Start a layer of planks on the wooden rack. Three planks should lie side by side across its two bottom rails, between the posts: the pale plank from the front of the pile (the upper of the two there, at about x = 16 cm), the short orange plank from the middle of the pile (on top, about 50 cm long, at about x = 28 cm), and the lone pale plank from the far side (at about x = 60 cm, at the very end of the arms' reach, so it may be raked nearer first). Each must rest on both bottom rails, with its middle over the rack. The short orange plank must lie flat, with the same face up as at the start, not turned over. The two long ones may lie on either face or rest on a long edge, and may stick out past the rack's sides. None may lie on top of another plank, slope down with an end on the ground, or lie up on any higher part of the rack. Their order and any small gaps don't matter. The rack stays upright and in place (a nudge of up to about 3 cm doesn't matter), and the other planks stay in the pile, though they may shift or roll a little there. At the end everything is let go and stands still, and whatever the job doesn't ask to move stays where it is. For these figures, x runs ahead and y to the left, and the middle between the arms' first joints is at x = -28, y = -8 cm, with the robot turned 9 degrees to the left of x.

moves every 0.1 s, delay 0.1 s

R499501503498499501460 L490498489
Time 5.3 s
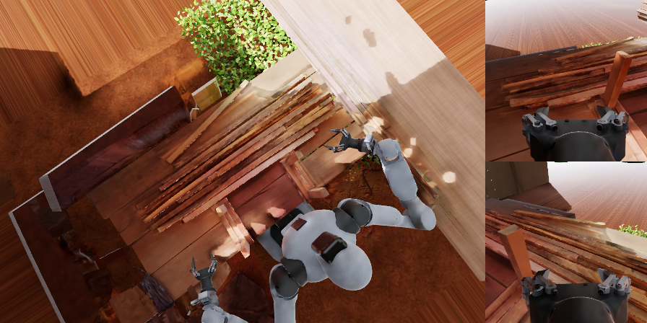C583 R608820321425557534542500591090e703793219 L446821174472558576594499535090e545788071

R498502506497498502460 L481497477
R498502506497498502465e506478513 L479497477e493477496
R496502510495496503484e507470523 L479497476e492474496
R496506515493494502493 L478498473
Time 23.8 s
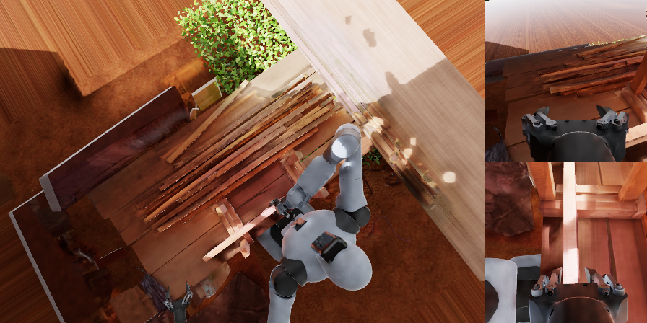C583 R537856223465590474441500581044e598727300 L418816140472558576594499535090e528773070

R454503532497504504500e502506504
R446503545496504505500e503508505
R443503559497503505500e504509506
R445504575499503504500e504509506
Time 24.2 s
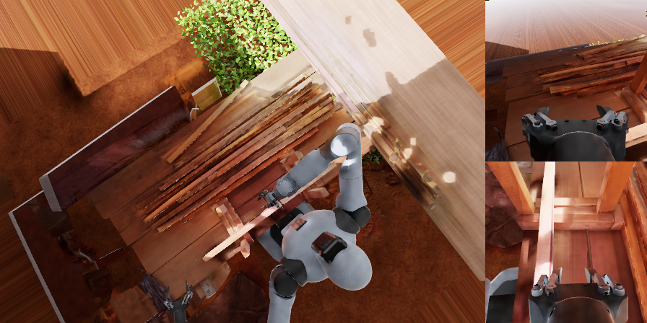C583 R518856238459586470443502582044e599730301 L418816140472558576594499535090e528773070

R453505586500503503500e503510506
R464506595502502502500e504510506
R478507600503501500500e505510506
R492506600504501499500e505510506
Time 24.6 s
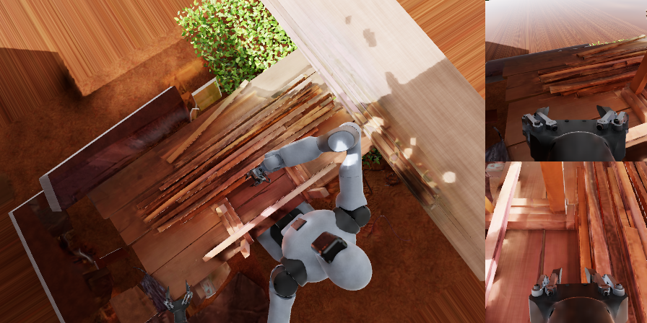C583 R504858271458586470443501582044e601733304 L418816140472558576594499535090e528773070

R504506597505501497500e505509505
R513505587505501495500e504508505
R516503573504501495500e503507504
R515502555503501496500e502505503
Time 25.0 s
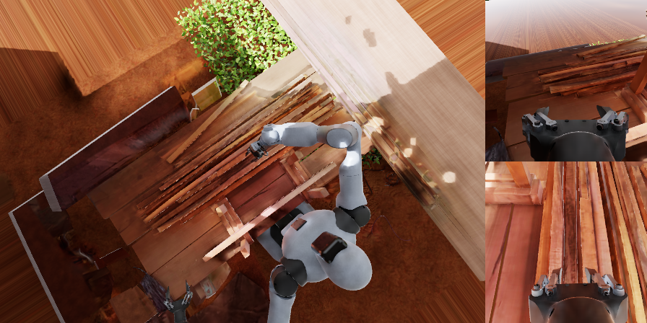C583 R508859304463589474442500582044e602736305 L418816140472558576594499535090e528773070

R511502535503501498500e502503502
R505502515e501502501
R503502504
R501501502
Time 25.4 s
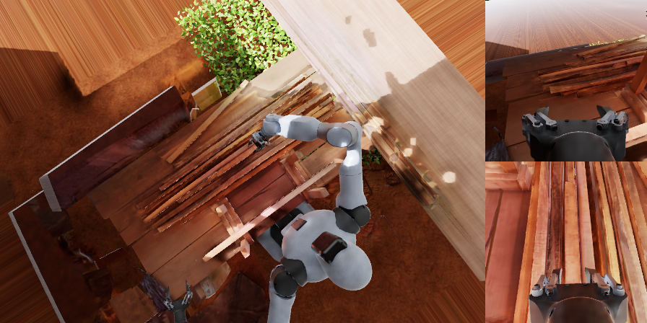C583 R510859312465591477443499582044e603737306 L418816140472558576594499535090e528773070

R501501502
R501501501
R501501501
R501501501
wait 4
R501508500
R502515499499500499500
R503518499
R501515499
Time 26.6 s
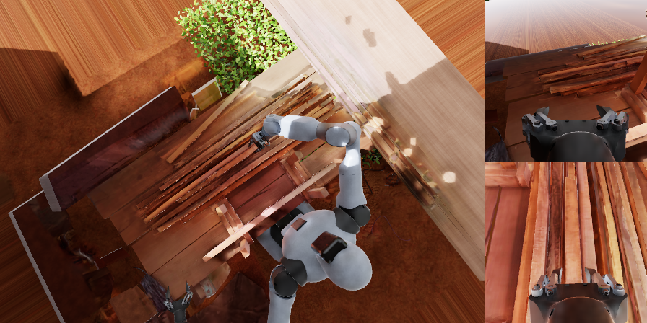C583 R511864312465591476443500582044e602739307 L418816140472558576594499535090e528773070

R499512500
R499510500
R499508500
R500506499
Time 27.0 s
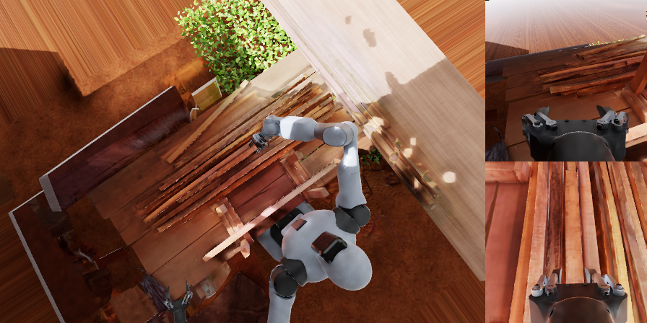C583 R511868312465591476443500582044e601742307 L418816140472558576594499535090e528773070

R500504499
R499504500
R499505500
R499506500
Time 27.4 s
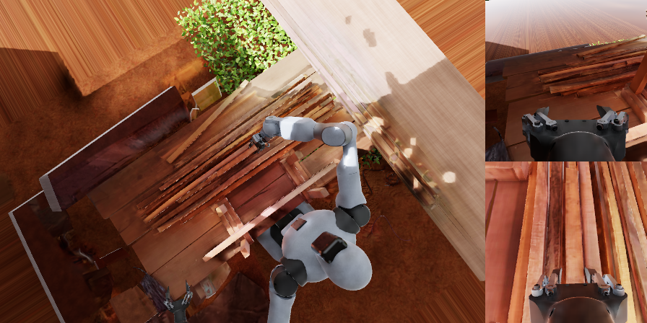C583 R512870312465591476443500582044e600743308 L418816140472558576594499535090e528773070

R500504499
R500503499
R500503499
R501503499
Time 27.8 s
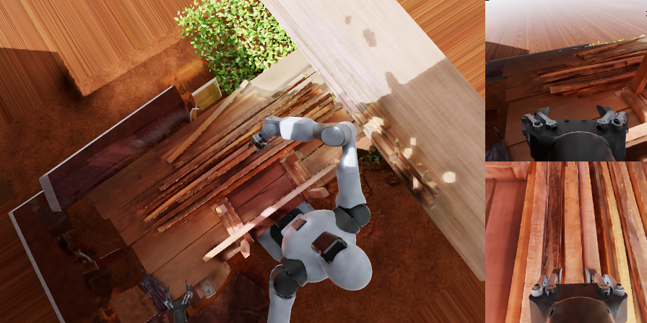C583 R511870312465591476443499582044e600743308 L418816140472558576594499535090e528773070

R501503498
R501503498
R501502499
R501502499
R501502499
R501502499
R501502499
R501502499
R501502499
R501502499
R501502499500500500460
R501502499500500500460
R502502497500499499466
R502502497500499499468
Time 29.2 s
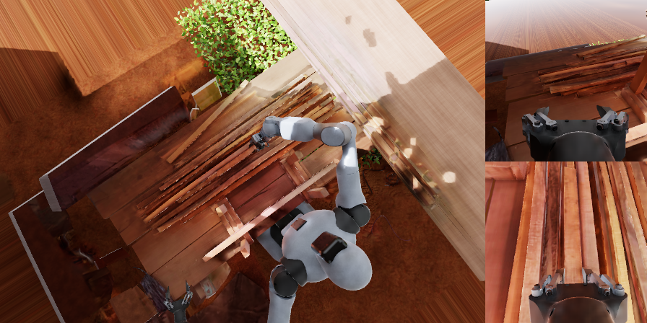C583 R511870313464591477443499582032e600743308 L418816140472558576594499535090e528773070

R502502498500500499468
R502502498500500499468
R502496498
R502489498
R501476498
R497464501
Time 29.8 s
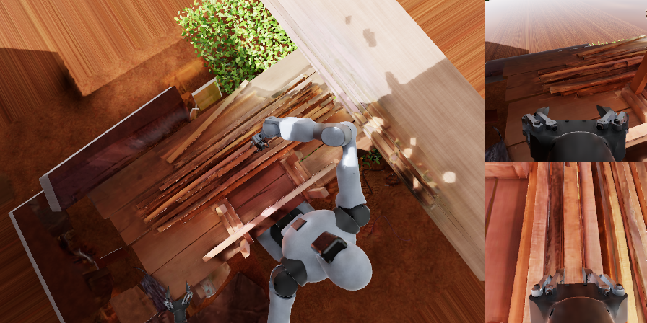C583 R513868311467591476442501582032e601740307 L418816140472558576594499535090e528773070

R494454503
R495452502
R494467501
R494484501
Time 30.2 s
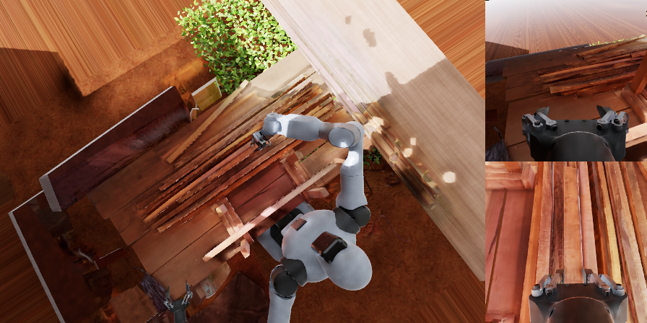C583 R512853312467591477443500582032e604734305 L418816140472558576594499535090e528773070

R497494499
R497495500
R497495500
R497495501
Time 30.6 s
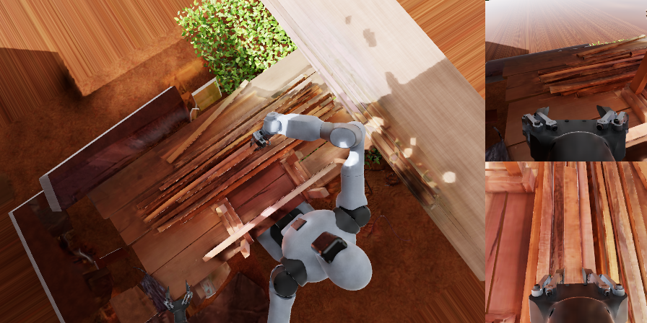C583 R512853312467591477443500582032e605733305 L418816140472558576594499535090e528773070

R497496501
R498498500
hold
hold
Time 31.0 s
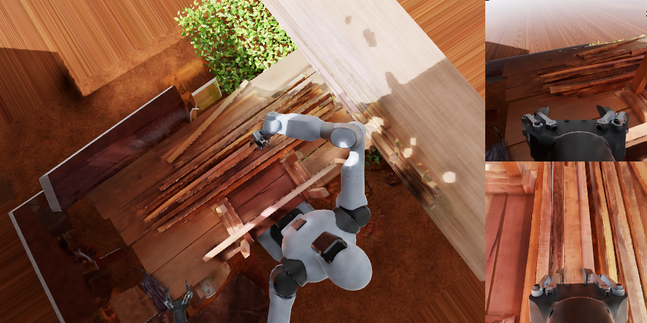C583 R512852312466591477443500582032e605732304 L418816140472558576594499535090e528773071

R499489496 L495499508499501502460
R499480493 L491498516499503504460
R498470489 L489497524499504505466
R498467486 L488498526498504505486
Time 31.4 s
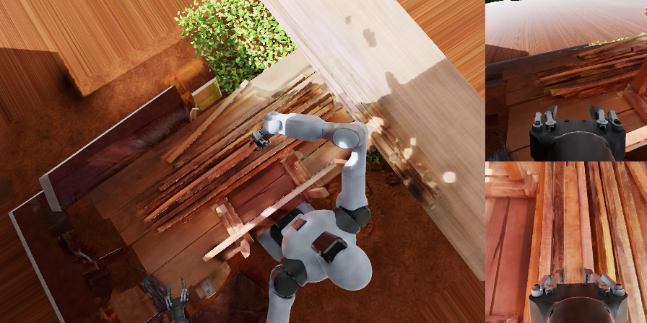C583 R511846310466591477443499582032e607729303 L414816145472558576595504532050e524773071

R498466485499499501490 L489498527498505505500
R498466486 L488497528498505506500
R499467487 L486497528498504506500
R498465486 L486498530498505506500
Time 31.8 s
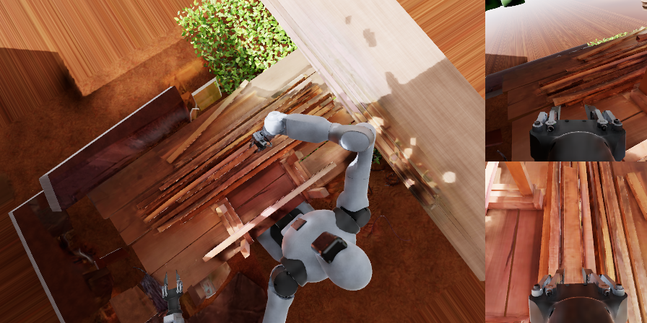C583 R510832305465591476443500582032e611723299 L409815156471558576596512526047e518773073

R499477490 L492499520499503504500
R499478490 L491499519499503504500
R500474488 L488498523498504505500
R498465485 L486497531498505506500
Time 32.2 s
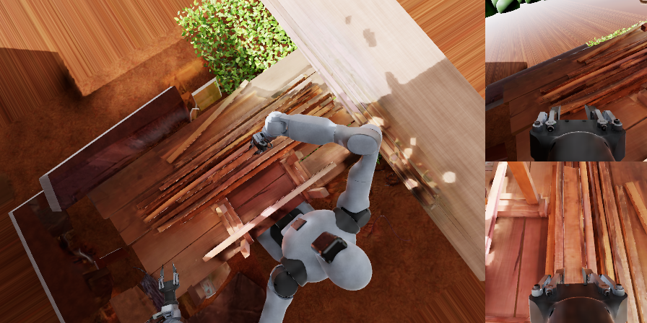C583 R510821300465591476443500582032e613717296 L405814166472558576596519521047e511773075

R498477490 L491498519499503504500
R500479489 L491499518498503504500
R502475485500499500490 L487499522498503505500
R500466482 L486497531498505506500
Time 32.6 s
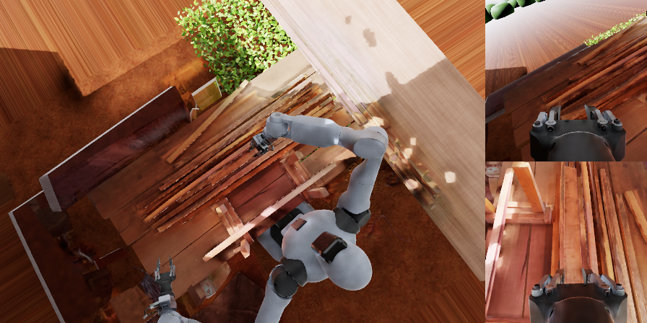C583 R510810296465590476442500582032e616712292 L400813175472558576595526515047e504773078

R500479488e501483484 L490499518499503504500
R504485483e502482482 L490498518499503504500
R510486477 L487498522498503505500
R511481472 L486497531498505506500
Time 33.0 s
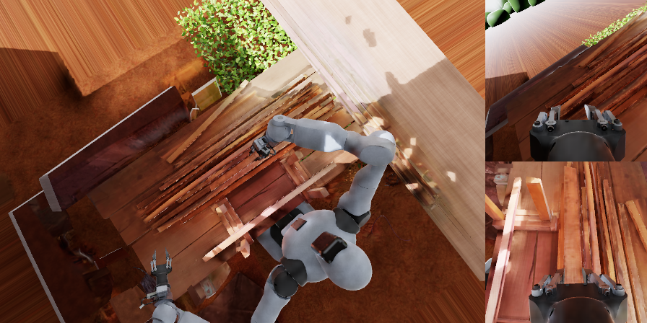C583 R511801288465590475442500581032e618706286 L396813184471558576594533510047e497772082

R506488482 L491498519499503504500
R509494480e507486483 L490499517498502504500
R514498473e510484478 L486499522498503506500
R518498467 L486497531498505506500
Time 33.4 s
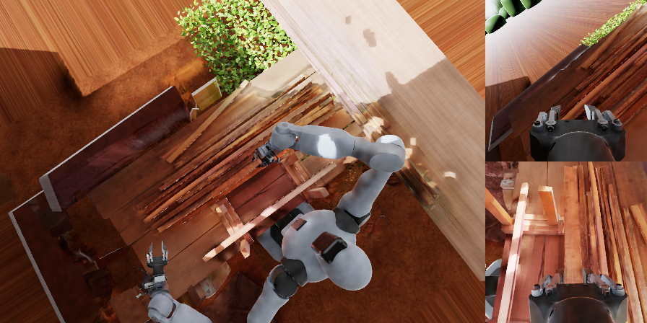C583 R514797278464590475442499581032e623702280 L391812193471558576591540504047e490771087

R513501480 L490499518498503503500
R513502479 L490499517499503504500
R514501473e510486477 L486498522498503506500
R518501465e511483470 L486499529498504506500
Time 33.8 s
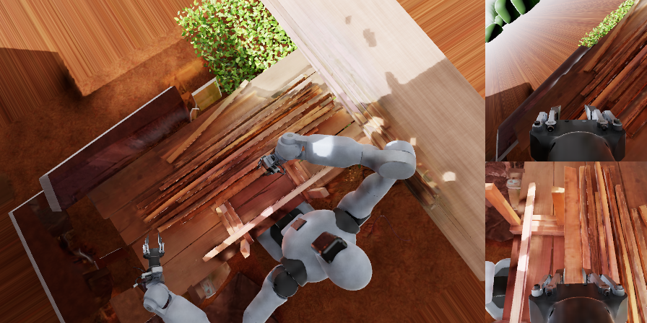C583 R520796267464590475442500581032e628698274 L386811202471558576588547499047e483771092

R514503480 L491499519499503503500
R514504481 L489500516498503504500
R515503474 L486499522498504505500
R518502466e512488471 L486498530498505506500
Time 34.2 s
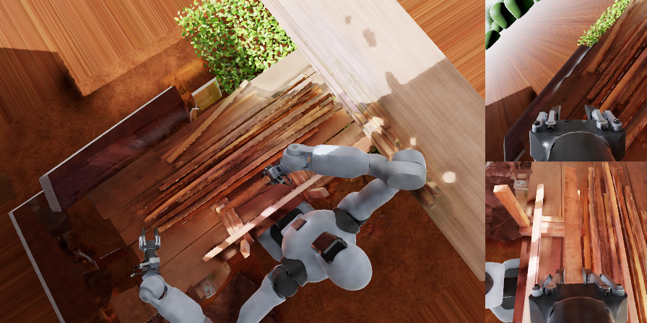C583 R525797257464590476442499582032e632694265 L382810212471557577585552493047e477770099

R513501478e505488472 L490500517498502504500
R513506482 L489500517498502504500
R515510476 L486499523498503505500
R519512467 L486498530498505506500
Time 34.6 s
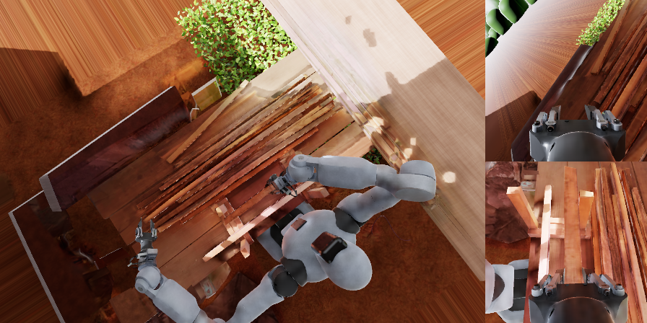C583 R530798247464590475442499581032e635691257 L377810221471557577581558487047e471769106

R513508479e504494479 L490500517499503504500
R510517486e496494484 L488500516499502504500
R509527488 L485500522498503505500
R513535483 L486498530497504506500
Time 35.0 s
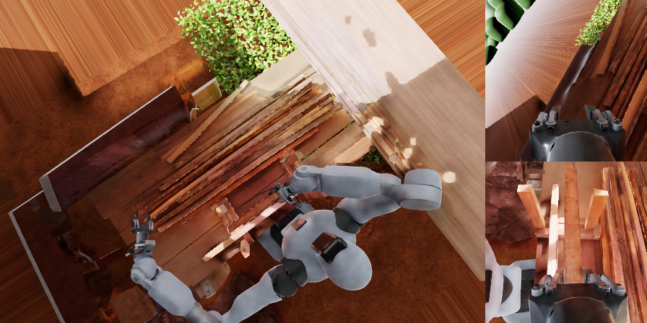C583 R534804239464590476442498581032e636689252 L372809230471557577575563482047e466768114

R509523488 L490499517498502503500
R506525494 L489498516499502503500
R501531498 L485498521498503505500
R505540496e474506526 L485498529498505506500
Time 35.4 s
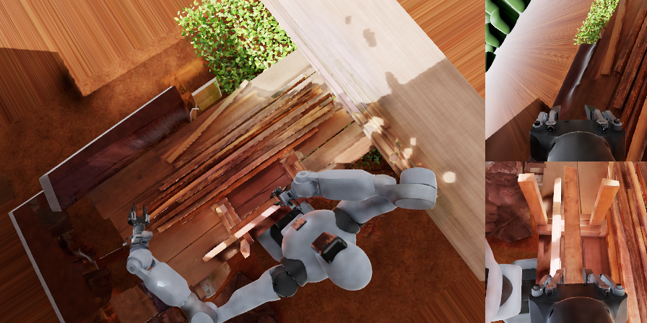C583 R535814236464590476441498581032e631689255 L368809239471557577570567477047e461768124

R505527498e484507524 L489498518499503504500
R504526496 L487499515499502504500
R501532498 L485499521498503506500
R505541498 L485499529497504506500
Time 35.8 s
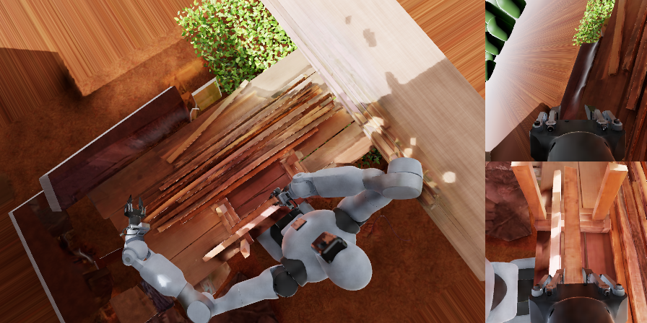C583 R535826236463590476442498581032e622692263 L363807248471557577564572471047e458767134

R506528499e481513526 L490500518498502503500
R505527499e482516529 L488500513499501503500
R501532497 L486499516498502505500
R504539496 L487499524498504505500
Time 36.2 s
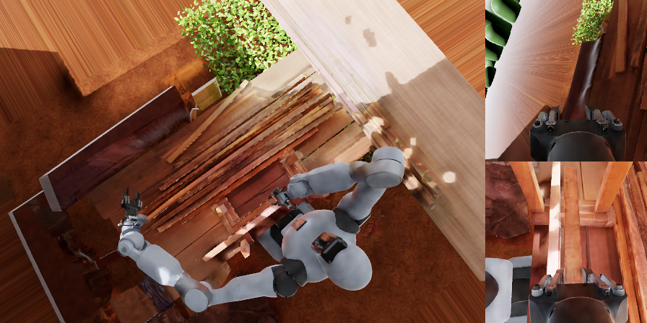C583 R535837236463590476442498581032e612697272 L359807256470557577558575467047e455766145

R506527498e480519524 L491499516499502503500
R505527498e483524528 L490501506499500502500
R501532497 L490501506499501503500
R503537496 L493500511499502503500
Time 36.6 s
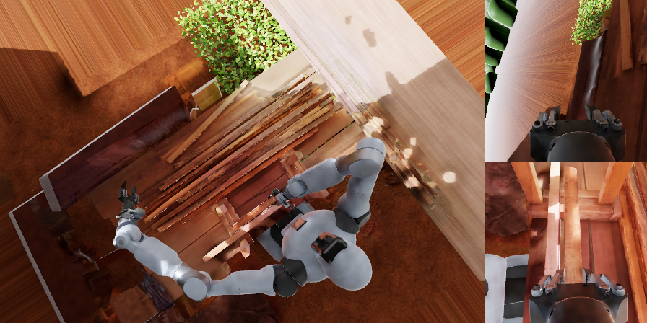C583 R536849235464590476442498581032e603705282 L356806262471556577553577464047e455766155

R504527499e483526523 L495501508
R503522500e491527524 L496501501
R500519499 L498502498
R501519499 L499501498
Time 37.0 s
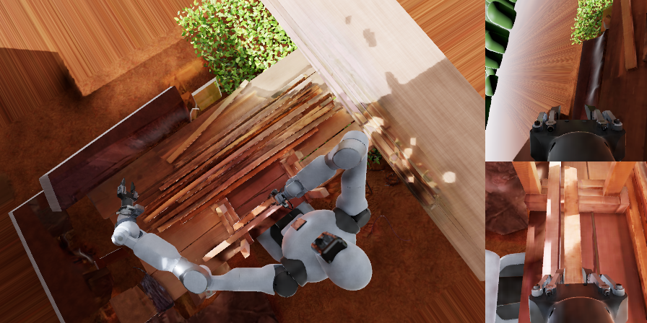C583 R537859235464590476442499581032e596714290 L355806265471556577552577464047e455765159

R502516499e494520515
R502514500e499520516
R501510498
R500508499
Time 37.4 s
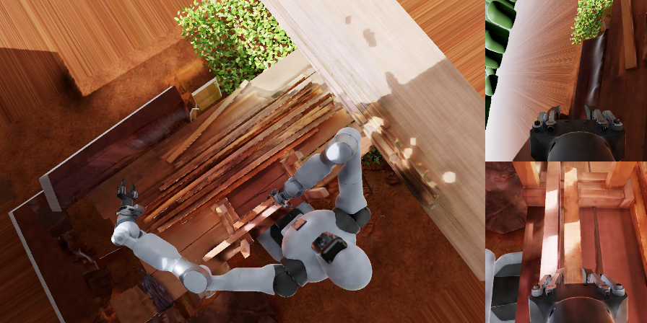C583 R537864235465590476442499581032e593721294 L355806265471556577552577464047e455765159

R501507499
R501506500e503512509
R502506500e504513511
R500506499
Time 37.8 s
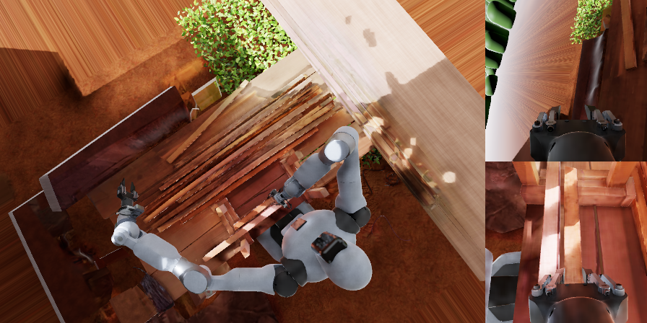C583 R537866235465590476442499581032e593724296 L355806264471556577552577463047e455765159

R500506499
R501505499
R501503499
Re502505504
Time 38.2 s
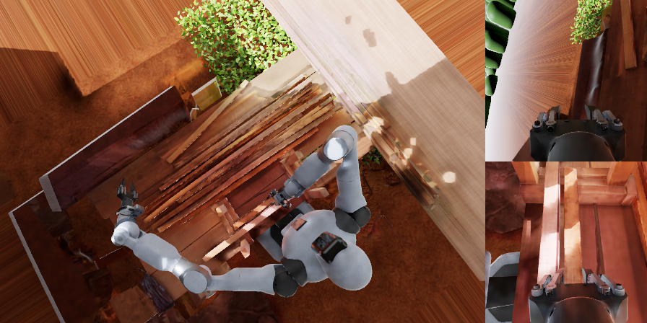C583 R537867235465590476442499581032e593726298 L355806264471556577552577463047e455765159

Re503505504
hold
hold
hold
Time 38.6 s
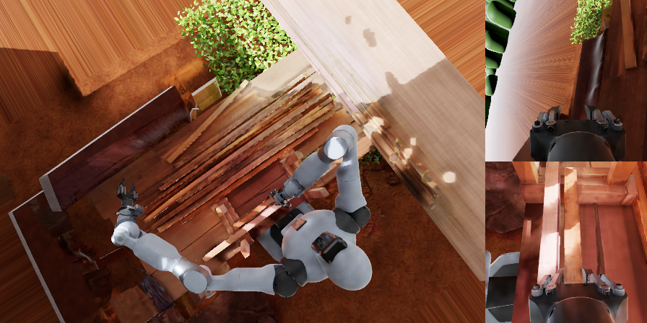C583 R537868235465590476442499581032e593727298 L355806264471556577552577463047e455765159

R501500500500500500514
R500500500500500500514
R500500500500500500513
R501500500500500500505
hold
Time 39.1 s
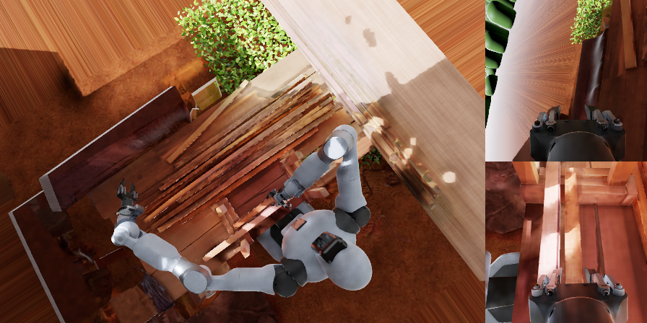C583 R537867235464590476442499581043e594727298 L355806264471556577552577463047e455765159

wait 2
R500490500
R500479500
R497461503
R495450506
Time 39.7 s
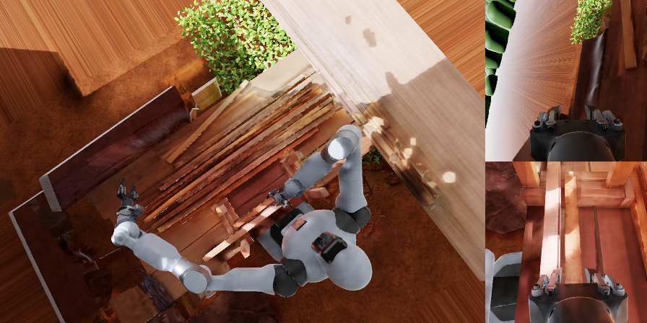C583 R537860235466591475442500581043e599722297 L355806264471556577552577463047e455765159

R494465505
R496487502
hold
hold
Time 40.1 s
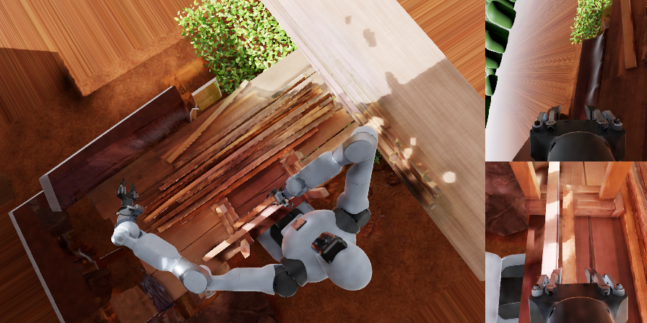C583 R536851236464590476442499581043e607715293 L355806264471556577552577463047e455765160

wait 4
L501504502499500500500e500500502
L502514507496500502500e500500507
L505528514492501503500e501501514
L510541521489503505500e501502522
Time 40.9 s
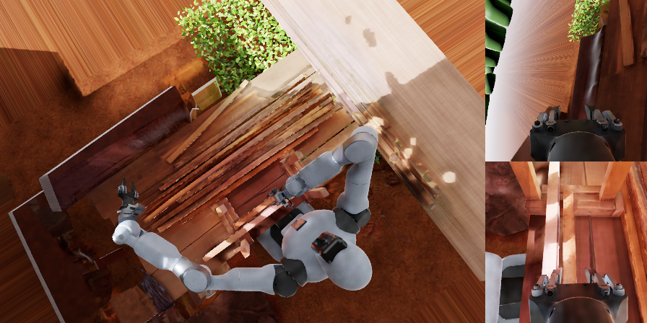C583 R536851236464590476442499581043e607715293 L355812266469560574550576459047e455766163

L511551525486504507500e503503528
L512560524483505509500e504504533
L514563525482506511500e506505537
L514564524480508514500e508505539
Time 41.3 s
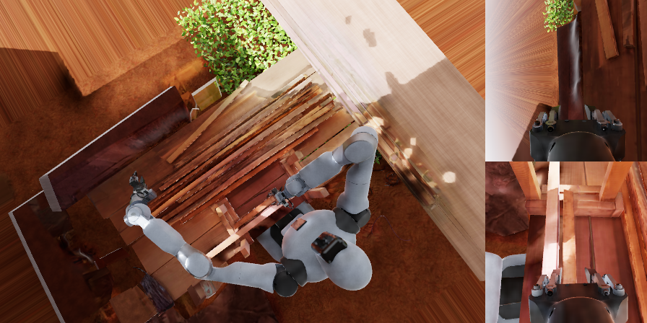C583 R536851236464590476442499581043e607715293 L359834277466570562537571440047e457767175

L515562523479511517500e511506541
L517557525480513519500e514507543
L517551525480515520500e516508542
L518544527480518521500e519509543
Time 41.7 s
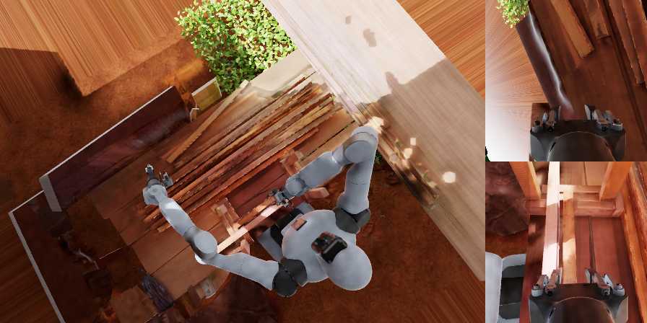C583 R536851236464590476442499581043e607715293 L365857287456576548508557418047e462769191

L520535531482520522500e522509542
L520526532483521522500e523508539
L523521534485522521500e524509536
L525516537487523519500e525509533
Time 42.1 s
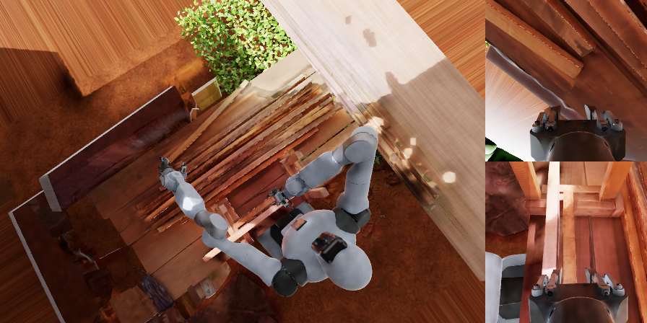C583 R536851236464590476442499581043e607715293 L374868301447571546468533411047e470773207

L526512535487522517500e524508530
L526507533489520516500e523507525
L525504532492518514500e520505521
L523504525493515510500e517504516
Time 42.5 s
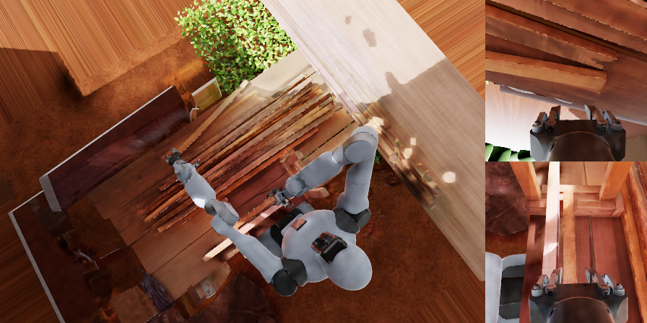C583 R536851236464590476442499581043e607715293 L385871315446566551438510422047e479776217

L518504518494512507500e512504512
L510500511497507505500e507502507
L503499505499503502500e503501503
hold
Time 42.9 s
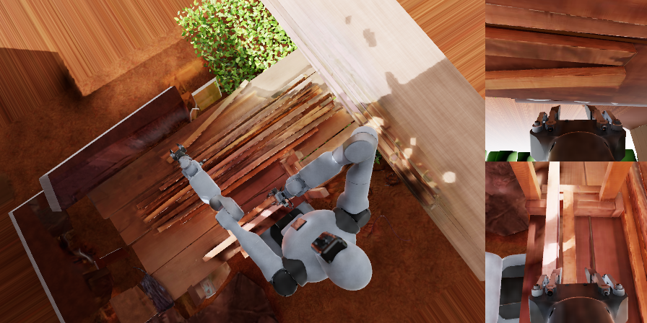C583 R536851236464590476442499581043e607715293 L389872320447566554429501429047e483777221

hold
hold
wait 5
L501515500
L501530501501499500500
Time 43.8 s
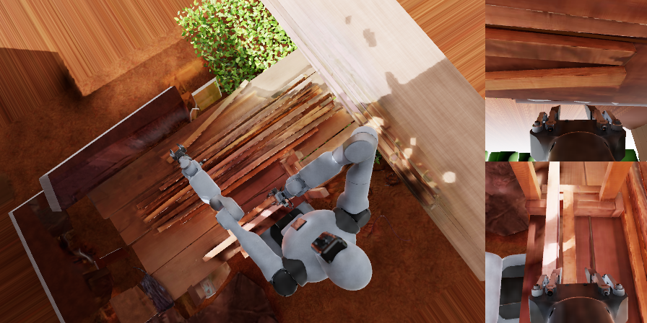C583 R536851236464590476442499581043e607715293 L389872320447565554429501429047e483780221

L502531499
L502518499
L499505501
L501505499499500499500
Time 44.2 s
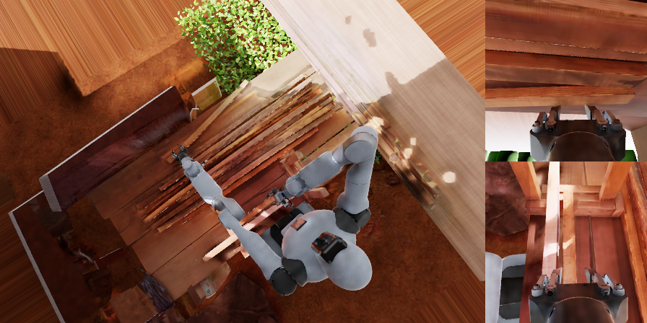C583 R536851236464590476442499581043e607715293 L390881320447565554430502429047e484789220

L502504497
L508504494496500496500
L514506491493500493500
L519506492494501494500
